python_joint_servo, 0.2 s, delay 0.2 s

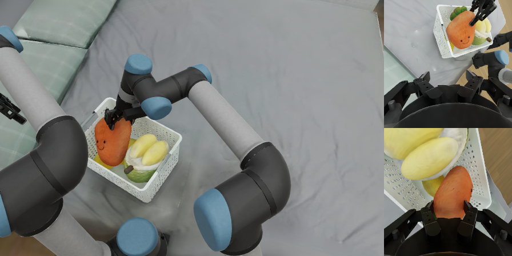R joints -133 -57 65 -102 -69 181, 338 439 248, -22 30 -93, -69 63 36, 64. L joints -123 -72 67 -62 -105 90, 224 724 345, 0 -46 -89, -50 -77 40, 85. Camera -150 36 1180, 50 14 -86, 28 -96 0
right.servo_j([-2.328, -0.993, 1.136, -1.780, -1.199, 3.157])
right.gripper.move(0.064)
left.servo_j([-2.153, -1.259, 1.178, -1.083, -1.826, 1.566])
left.gripper.move(0.085)

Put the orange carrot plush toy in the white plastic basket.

right.servo_j([-2.328, -0.989, 1.147, -1.793, -1.199, 3.157])
right.gripper.move(0.025)
